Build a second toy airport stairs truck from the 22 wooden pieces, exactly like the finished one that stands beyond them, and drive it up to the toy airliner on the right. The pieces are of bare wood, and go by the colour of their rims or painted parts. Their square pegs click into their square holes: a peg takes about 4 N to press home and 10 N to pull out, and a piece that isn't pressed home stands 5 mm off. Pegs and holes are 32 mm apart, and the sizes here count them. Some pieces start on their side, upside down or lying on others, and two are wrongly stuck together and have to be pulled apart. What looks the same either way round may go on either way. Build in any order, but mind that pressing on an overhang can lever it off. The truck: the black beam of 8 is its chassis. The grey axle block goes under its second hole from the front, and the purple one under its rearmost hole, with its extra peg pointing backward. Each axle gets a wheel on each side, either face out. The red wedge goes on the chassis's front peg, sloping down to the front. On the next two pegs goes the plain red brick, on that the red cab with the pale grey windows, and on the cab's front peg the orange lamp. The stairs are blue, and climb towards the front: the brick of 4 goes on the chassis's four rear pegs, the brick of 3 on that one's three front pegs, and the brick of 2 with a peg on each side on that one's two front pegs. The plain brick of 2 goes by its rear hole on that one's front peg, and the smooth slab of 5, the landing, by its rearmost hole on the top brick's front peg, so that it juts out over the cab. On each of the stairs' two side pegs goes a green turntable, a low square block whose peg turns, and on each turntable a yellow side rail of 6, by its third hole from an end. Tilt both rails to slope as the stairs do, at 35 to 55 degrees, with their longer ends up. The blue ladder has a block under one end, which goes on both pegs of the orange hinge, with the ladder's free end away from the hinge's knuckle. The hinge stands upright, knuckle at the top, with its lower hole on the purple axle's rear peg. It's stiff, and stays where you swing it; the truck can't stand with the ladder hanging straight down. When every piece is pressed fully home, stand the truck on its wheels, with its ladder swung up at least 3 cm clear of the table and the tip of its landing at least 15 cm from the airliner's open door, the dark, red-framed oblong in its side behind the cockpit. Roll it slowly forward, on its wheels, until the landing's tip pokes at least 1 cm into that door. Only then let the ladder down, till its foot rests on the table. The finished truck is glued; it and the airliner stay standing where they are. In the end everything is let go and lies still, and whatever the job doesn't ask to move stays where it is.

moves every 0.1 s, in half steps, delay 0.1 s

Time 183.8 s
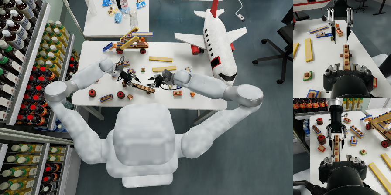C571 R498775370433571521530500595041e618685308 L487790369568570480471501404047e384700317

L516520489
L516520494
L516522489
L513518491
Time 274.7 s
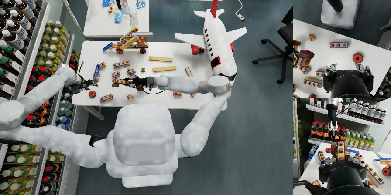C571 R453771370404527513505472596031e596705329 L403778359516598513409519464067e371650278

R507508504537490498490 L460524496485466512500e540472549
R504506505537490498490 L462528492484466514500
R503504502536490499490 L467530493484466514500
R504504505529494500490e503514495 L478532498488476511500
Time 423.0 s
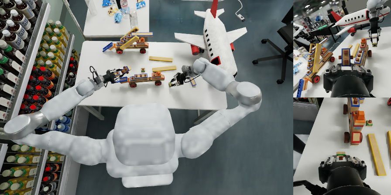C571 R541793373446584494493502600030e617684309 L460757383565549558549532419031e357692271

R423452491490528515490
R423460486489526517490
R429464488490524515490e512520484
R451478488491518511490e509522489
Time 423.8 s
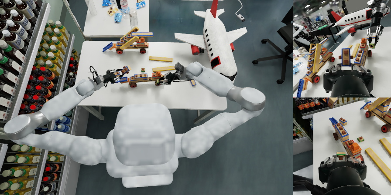C571 R516778372431572506528519594031e621688304 L460757383565549558549532419031e357692271

R440476490489520514490
R448480485490514512490
R447480487490514512490
R435476489486520515490
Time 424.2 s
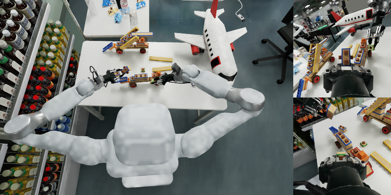C571 R506774371426566511538528588031e621689304 L460757383565549558549532419031e357692271

R443482485490512512490
R446482484489512514490
R437476491485518516490
R445480486490512512490
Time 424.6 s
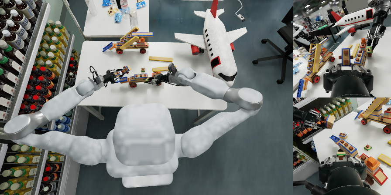C571 R495769370421559516546540579031e620691306 L460757383565549558549532419031e357692271

R442480487489512514490
R434476491484516518490
R444480488489510514490
R449480491489510514490
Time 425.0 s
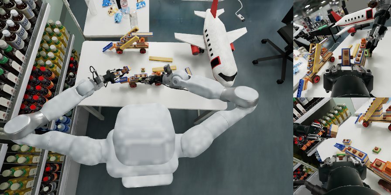C571 R482764369416551520549553569031e617694310 L460757383565549558549532419031e357692271

R446478496488512516490
R445478493489510514490
R468490494493506507490
R477492499495502504490e492518509
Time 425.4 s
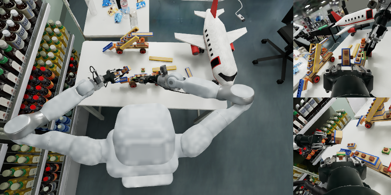C571 R474760370414545524549562561031e614696313 L460757383565549558549532419031e357692271

R477490509494502506490e491518511
R477488514496504507490
R482494513497504505490
R484496506
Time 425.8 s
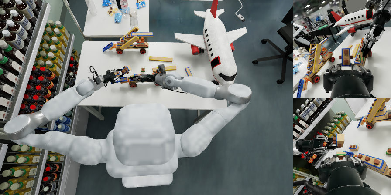C571 R470758372413543524548566557031e613698315 L460757383565549558549532419031e357692271

R486496507498502503490
R487496509
R488496507496502502490
R488496507
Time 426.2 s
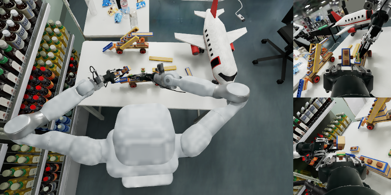C571 R468756374413541525548568556031e611699317 L460757383565549558549532419031e357692271

R492498502
R496500500
hold
R497500498
R497502498
hold
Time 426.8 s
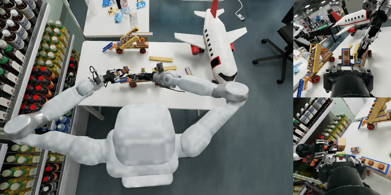C571 R467756374412541525548568555031e611699317 L460757383565549558549532419031e357692271

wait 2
R501498503497500501490
R500496507
R498494511
R495494508
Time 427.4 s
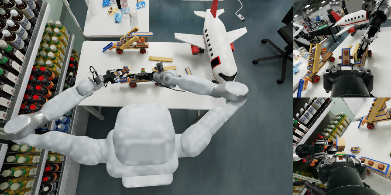C571 R467756375412542524548569554031e610699318 L460757383565549558549532419031e357692271

R495494508
R495494508
R497494508
R498494506
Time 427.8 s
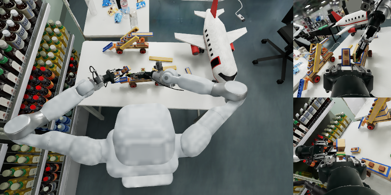C571 R466756376412542524548569554031e609699319 L460757383564549559549532419031e357692271

R500494504 L504500498
R500494504 L504500498
R500494504 L504502498
R500496504 L502502497
R501496503 L502502497
R501496503 L502502497
R501496503 L502502497
R501496503 L502502497
R501496503 L502502497
L502502497
L502502497
L502502497
L502502497
L502504497
R504500493 L502504497
R508502488 L502502497
R510506485 L502504497
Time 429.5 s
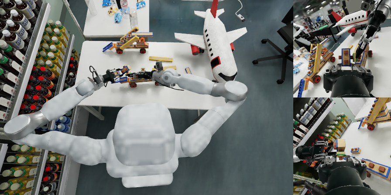C571 R467755376412541525548569555031e610698318 L461757382565549558548532418031e357691271

R506512483 L492502505
R504510486 L491502506
R503510488 L491502506
R501508491 L491502506
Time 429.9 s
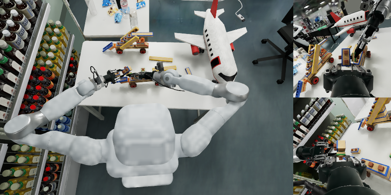C571 R467755376412541525548569555031e611698317 L461757382565549558548531418031e357691272

R499508494 L491502506
R497506498 L492502505
R496504500 L496502502
R496502502
R496502502
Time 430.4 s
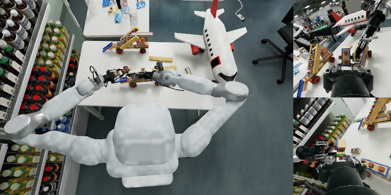C571 R466755376412541525548569554031e610698318 L460757383564549559549532419031e357691272

hold
L502500497
hold
hold
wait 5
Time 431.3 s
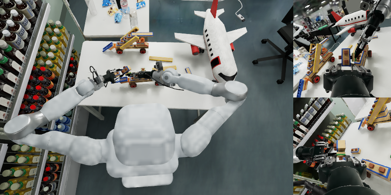C571 R466755376412541524548569554031e609698319 L460757383565549558549532419031e357692271

R498498506499498502490 L503500499
R496496509 L505502496
R496492514 L506504494498502499490
R495490516 L509506489
R496492514 L508504491
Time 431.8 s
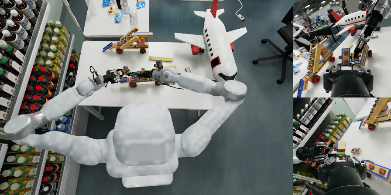C571 R466755377412541523547570554031e609698319 L460757383564549559549532419031e357692271

R498492511 L508504491
R499492509 L511504490
R499492509 L511504490
R502496504 L506502494
R503498499 L503500499
R505502496 L501498503500502500490
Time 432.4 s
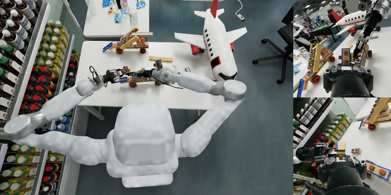C571 R465755377412542523547570554031e608698320 L460757383565549558549531419031e357692271

R505504492 L497496508
R504506491 L495498508
R503504492 L493498507
R502504494 L492498509
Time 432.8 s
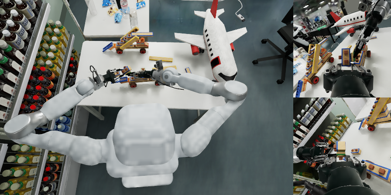C571 R466755377412541524547569555031e609699319 L461757382566549557548531418031e357691272

R502504494 L492498509
R502504494 L492498509
R502504494 L492498509
R502504494 L492498509
R500504496 L492498509
R499504494 L492498509
R499504494 L489498510
R500504496 L490498508
R500504496 L492498509
R500504496 L492498509
L494498506
L507494497
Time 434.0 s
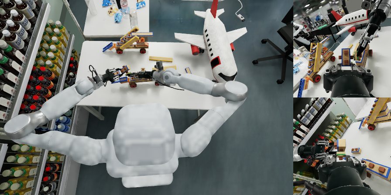C571 R466755376412541523547570555031e610699318 L459758384564550558549531419031e357691272

L509494497
L508494495
L507496497
L503496499
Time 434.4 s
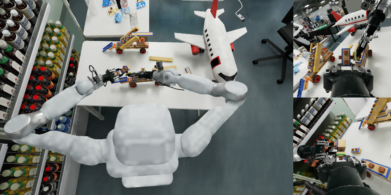C571 R466755376412541524547570554031e610699318 L460757383565550558549531418031e357691272

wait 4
R500502496 L501500498
R504504491 L503502495
R507504485 L504502493
R509506487 L503504495
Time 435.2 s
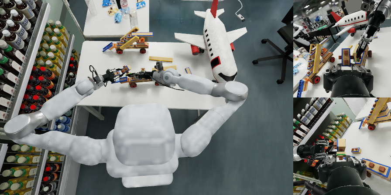C571 R467755375412541524547569555031e610699318 L460757383565549558548532418031e357691272

R505506492 L499504497
R502504497 L499506497
L499506497
L499506497
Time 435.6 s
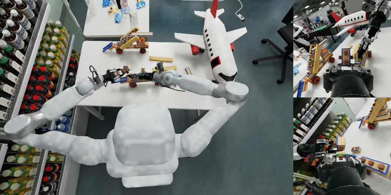C571 R467756374412541524547569555031e611699317 L461757383565549558548532418031e357691272

L498504499
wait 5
R498498503
R497496505499502497490
R495496508
